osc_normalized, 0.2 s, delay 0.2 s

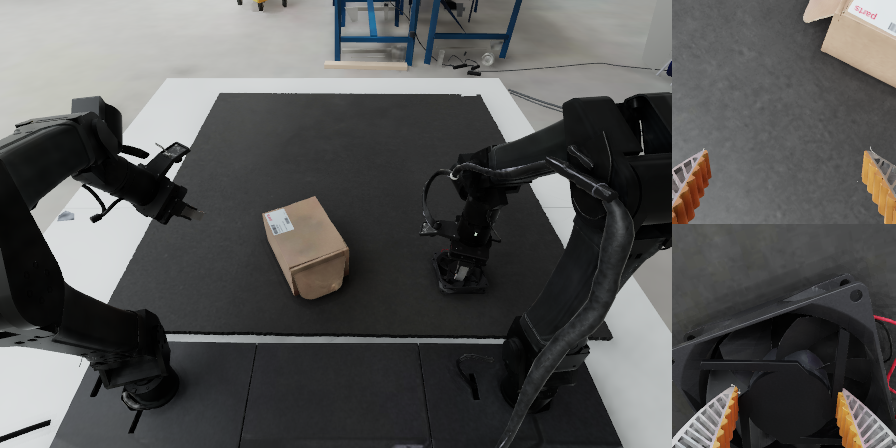R 253 -248 37, 0 0 -100, 96 -29 0, 48. L 275 284 177, 44 -34 -83, -59 -81 2, 70. Camera -214 -10 626, 70 2 -71, 2 -100 -1

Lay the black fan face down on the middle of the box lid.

[0.005, 0.033, 0.070, 0.000, 0.000, 0.000, 0.91, 0.000, 0.000, 0.000, 0.000, 0.000, 0.000, -0.54]
